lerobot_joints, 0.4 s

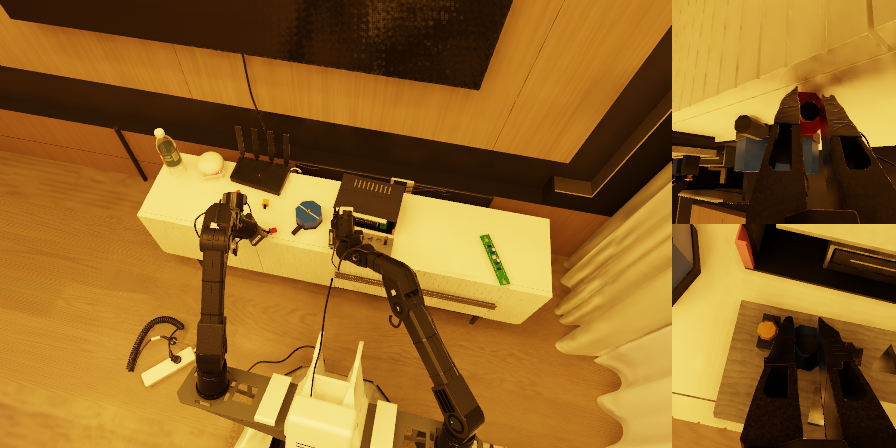R joints 49 144 -132 6 -39 7, 499 81 65, 74 15 -66, 20 -98 0, 10. L joints 14 110 -72 2 -34 -131, 447 349 19, 40 -39 -83, 70 72 -1, 9. Camera -202 -51 1320, 49 12 -86, 24 -97 1
{"right_j1.pos": 48.7, "right_j2.pos": 144.2, "right_j3.pos": -132.1, "right_j4.pos": 5.6, "right_j5.pos": -38.6, "right_j6.pos": 7.1, "right_grip.pos": 10, "left_j1.pos": 14.1, "left_j2.pos": 110.3, "left_j3.pos": -71.6, "left_j4.pos": 2.1, "left_j5.pos": -33.8, "left_j6.pos": -130.6, "left_grip.pos": 9}

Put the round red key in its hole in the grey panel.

{"right_j1.pos": 48.5, "right_j2.pos": 144.2, "right_j3.pos": -132.1, "right_j4.pos": 5.6, "right_j5.pos": -38.6, "right_j6.pos": 7.1, "right_grip.pos": 0, "left_j1.pos": 13.8, "left_j2.pos": 110.2, "left_j3.pos": -71.6, "left_j4.pos": 1.6, "left_j5.pos": -33.5, "left_j6.pos": -130.6, "left_grip.pos": 0}
